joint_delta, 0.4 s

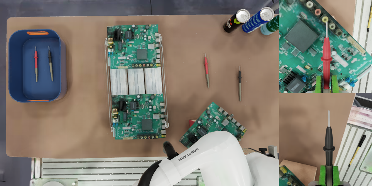R joints -28 -57 1 -162 10 106 45, 249 -494 175, 6 13 -99, -97 -24 -9, 10. L joints -55 42 -22 -60 14 98 15, 283 -273 151, -1 2 -100, -100 -4 1, 11. Camera 455 0 846, 4 -1 -100, -1 -100 1

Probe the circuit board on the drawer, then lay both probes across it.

R468494549498489509582490 L512486494441504559511489
